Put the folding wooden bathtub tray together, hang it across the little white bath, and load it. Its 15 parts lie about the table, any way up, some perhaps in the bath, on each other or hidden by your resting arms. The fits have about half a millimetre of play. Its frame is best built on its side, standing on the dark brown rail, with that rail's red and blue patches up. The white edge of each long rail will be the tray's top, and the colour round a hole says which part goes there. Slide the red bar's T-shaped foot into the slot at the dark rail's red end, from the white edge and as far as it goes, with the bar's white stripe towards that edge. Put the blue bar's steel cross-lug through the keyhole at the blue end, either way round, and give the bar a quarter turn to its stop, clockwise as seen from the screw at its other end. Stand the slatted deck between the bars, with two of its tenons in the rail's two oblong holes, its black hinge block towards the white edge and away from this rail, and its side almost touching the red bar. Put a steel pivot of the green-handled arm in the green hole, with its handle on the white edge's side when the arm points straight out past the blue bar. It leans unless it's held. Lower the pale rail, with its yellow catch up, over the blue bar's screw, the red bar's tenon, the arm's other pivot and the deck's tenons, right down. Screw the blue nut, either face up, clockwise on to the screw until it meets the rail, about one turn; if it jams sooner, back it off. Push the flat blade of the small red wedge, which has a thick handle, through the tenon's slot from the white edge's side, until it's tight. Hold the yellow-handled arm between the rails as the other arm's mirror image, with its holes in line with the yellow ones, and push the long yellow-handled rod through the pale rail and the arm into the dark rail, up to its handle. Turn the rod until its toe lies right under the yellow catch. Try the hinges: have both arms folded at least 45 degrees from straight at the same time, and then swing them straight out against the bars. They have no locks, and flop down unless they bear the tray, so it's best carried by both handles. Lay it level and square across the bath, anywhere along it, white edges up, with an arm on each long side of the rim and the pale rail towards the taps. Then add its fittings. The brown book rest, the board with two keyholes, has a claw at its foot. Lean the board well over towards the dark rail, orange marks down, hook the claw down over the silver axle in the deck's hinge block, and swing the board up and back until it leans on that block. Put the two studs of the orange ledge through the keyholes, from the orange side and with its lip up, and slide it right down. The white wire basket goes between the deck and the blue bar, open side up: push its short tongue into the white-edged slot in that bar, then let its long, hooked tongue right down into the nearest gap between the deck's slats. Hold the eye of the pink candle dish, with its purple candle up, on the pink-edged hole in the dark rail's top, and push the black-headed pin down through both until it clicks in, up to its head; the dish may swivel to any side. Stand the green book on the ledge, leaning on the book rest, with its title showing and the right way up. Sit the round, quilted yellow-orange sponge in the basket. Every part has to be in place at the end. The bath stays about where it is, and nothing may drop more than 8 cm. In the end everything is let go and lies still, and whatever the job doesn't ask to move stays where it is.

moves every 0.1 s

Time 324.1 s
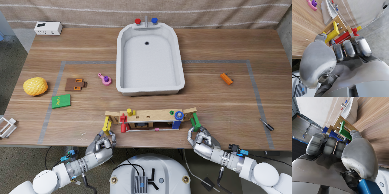C563 R552696312489508599599499511017e627617211 L456698310502507600600498498016e379620206

R497502490499506501490 L506500492499495500490e506510479
R497500492500506500490 L506500492500494500490e508515474
R496500491500506500490e499506483 L506500490500493499490
R496500492500506500490e497510478 L506500491500494500490
R497501491499507501490 L507500492500494500490
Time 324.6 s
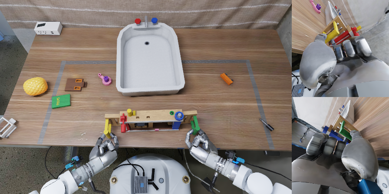C563 R551696309499508600600499501017e627618206 L458698307490507599600498510016e381624198

R497501492499506501490 L507500493499495500490e508511482
R498500495500503501490e497507487 L505500495e507509486
R499500498e498507489 L503499497
L502500498
L502500498
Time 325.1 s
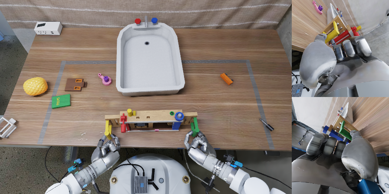C563 R550696308503508600600500497017e626619202 L459698305487507599599499514016e382625195

L502500498
L502500498
L502500499
L502500499
L502500499
L502500499
L502500499
L502500499
L502500499
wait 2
R499488500498500499490 L501489500499500499490
R499477500496500499490 L501477500497500499490
R496474507493500499490e506468510 L498473510493501500490
R494478512490500499490e502485496 L496476519490501500490e495488506
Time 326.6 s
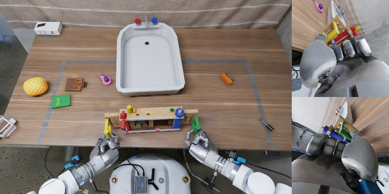C563 R550691309505518598600499496017e628610207 L459693306488518598599499513016e379619198

R495481516488501500490 L496479526490502500490e499500507
R494481520489501500490 L495479530490501499490
R494481522489501499490 L494479533490501500490
R493481523489501499490e500497518 L493480533490502500490e498503531
R493482520490500499490e499498519 L494482529490501500490e500509527
